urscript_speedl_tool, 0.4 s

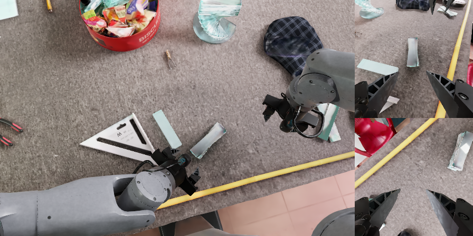R 278 878 191, -11 97 -20, -89 0 46, 59. L 25 895 90, 41 81 41, 72 0 -70, 64. Camera 945, 0 97 23, 100 0 0

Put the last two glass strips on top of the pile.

speedl(in_tool([-0.143, -0.190, -0.050, 0.10, -0.02, -0.39]), a=5) # right
rq_move(70) # right
speedl(in_tool([0.000, 0.000, 0.000, 0.00, 0.00, 0.00]), a=5) # left
rq_move(55) # left
